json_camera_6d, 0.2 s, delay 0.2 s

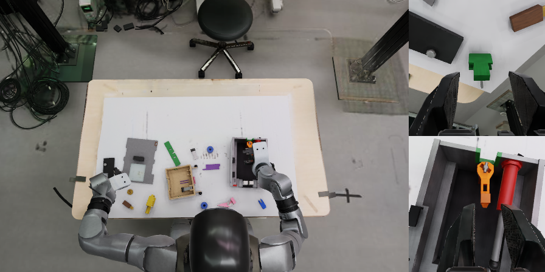R 183 73 1052, -9 -36 93, 99 -15 4, 22. L -344 220 1031, -15 42 89, 54 79 -29, 46. Camera 1115, 1 -31 -95
{"right": {"position": [0.183, 0.073, 1.052], "rotation": [-0.124, -0.920, -0.373, 0.988, -0.148, 0.036], "gripper": 0.022}, "left": {"position": [-0.344, 0.220, 1.031], "rotation": [0.832, -0.436, 0.343, 0.535, 0.794, -0.289], "gripper": 0.046}}

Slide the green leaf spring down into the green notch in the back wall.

{"right": {"position": [0.183, 0.072, 1.052], "rotation": [-0.124, -0.919, -0.374, 0.988, -0.148, 0.034], "gripper": 0.023}, "left": {"position": [-0.356, 0.227, 1.033], "rotation": [0.830, -0.429, 0.356, 0.531, 0.804, -0.269], "gripper": 0.047}}
